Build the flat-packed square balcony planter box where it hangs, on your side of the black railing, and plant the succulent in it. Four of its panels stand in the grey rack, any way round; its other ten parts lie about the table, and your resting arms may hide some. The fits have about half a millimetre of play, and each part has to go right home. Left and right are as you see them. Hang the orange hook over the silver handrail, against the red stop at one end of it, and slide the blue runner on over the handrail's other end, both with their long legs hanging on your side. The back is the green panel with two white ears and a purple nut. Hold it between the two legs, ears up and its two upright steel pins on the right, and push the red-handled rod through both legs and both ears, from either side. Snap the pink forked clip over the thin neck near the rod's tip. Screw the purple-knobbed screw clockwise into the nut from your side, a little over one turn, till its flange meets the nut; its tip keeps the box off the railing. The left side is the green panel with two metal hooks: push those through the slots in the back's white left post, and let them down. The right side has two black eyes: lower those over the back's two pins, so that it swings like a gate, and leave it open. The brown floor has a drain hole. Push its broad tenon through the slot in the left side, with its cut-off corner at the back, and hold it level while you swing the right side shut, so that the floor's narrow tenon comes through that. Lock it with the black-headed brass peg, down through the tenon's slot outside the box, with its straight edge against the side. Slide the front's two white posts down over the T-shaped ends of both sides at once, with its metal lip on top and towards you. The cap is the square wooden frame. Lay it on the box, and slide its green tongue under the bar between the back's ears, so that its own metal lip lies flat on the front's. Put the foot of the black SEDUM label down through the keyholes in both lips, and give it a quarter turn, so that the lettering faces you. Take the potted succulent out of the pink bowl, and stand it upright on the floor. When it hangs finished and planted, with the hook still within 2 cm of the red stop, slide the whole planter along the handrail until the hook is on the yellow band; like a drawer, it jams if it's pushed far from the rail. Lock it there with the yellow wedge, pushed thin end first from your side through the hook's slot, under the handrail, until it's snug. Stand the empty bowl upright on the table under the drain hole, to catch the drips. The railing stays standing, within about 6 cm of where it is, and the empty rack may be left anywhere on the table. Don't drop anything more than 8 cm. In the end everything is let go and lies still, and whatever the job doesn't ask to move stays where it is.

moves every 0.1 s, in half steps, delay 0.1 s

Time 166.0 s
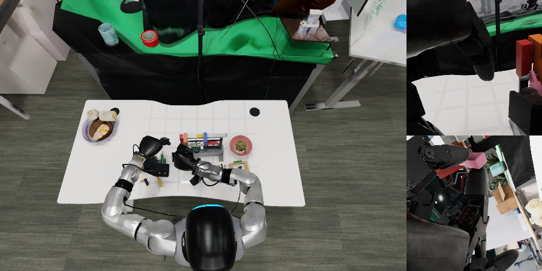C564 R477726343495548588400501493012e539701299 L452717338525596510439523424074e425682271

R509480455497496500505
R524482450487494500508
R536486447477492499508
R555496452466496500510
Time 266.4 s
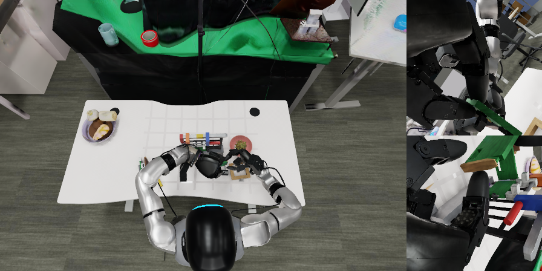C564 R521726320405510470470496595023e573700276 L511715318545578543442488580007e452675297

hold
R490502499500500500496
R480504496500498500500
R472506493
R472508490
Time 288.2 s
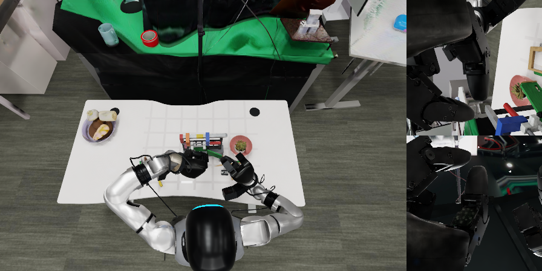C564 R517706325439517578452414481009e574702270 L490693321512549586446431547012e436656281

R498542537496520458493
R495546540492522457500
R491552542489524460500
R488554542486524460500
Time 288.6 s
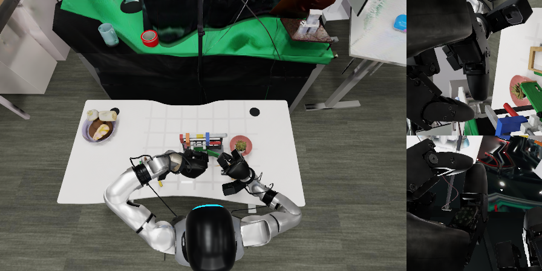C564 R517712332454531583431429488000e573703273 L490693321512549586446431547012e436656281

R485556542485526462500
R481556541485526462500
R476554538485528462500
R473548532487528463500
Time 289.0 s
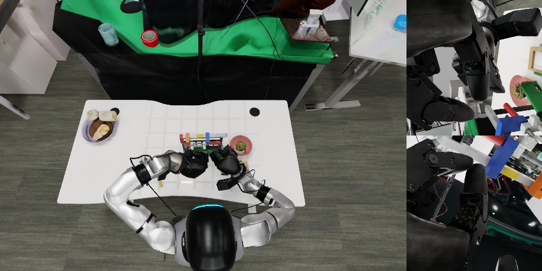C564 R514720338474545585416445504000e569705278 L490693321512549586446431547012e436656281

R475540526490526465500
R483530517494518476500
R490524512497514482500
R491524511497512485500
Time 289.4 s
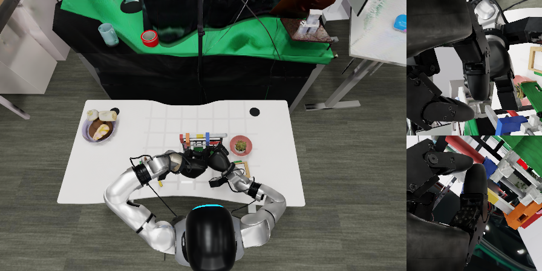C564 R510725342493553585410461517000e563708283 L490693321512549586446431547012e436656281

R492522509499510489500
R499522504499506492500
R503520503
R503520503
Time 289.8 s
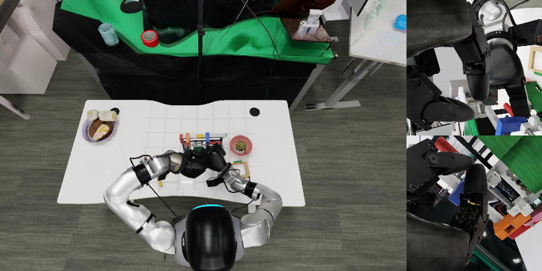C564 R508729343500554584408467521000e560709284 L490693321512549586446431547012e436656281

R502520501
R503520500
R503518500
R501512498
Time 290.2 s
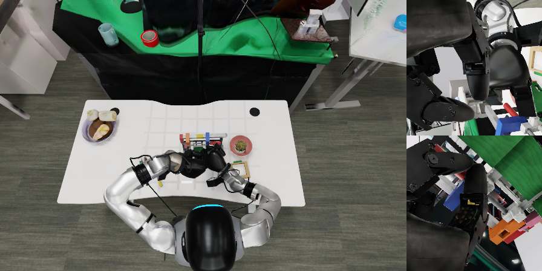C564 R508731343501554584408467521000e559710284 L490693321512549586446431547012e436656281

R501508498
R501506498
R501506498
R501506498
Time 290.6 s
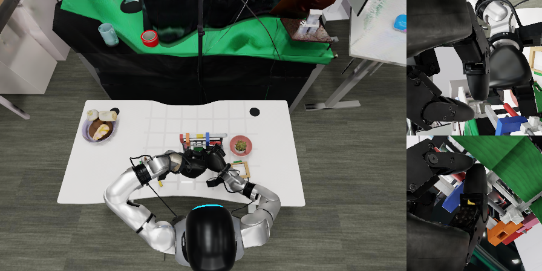C564 R508732343501553585408467522000e559711283 L490693321512549586446431547012e436656281

R501504498
hold
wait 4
R501494498 L495502503498496499500
R501484498 L488504508497494497500
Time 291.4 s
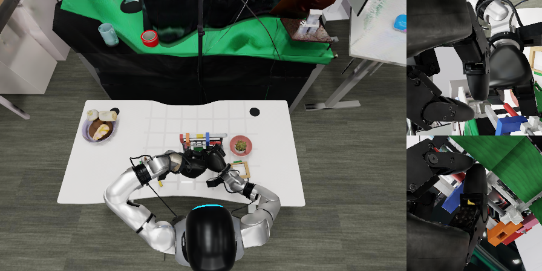C564 R509732343501553585408467522000e559711283 L490693321512549586446431547012e436656281

R501476498 L471510520492486491505
R497468500 L454516527486478486505
R496472502 L439526532484472482506
R496480505 L431532533484470482506
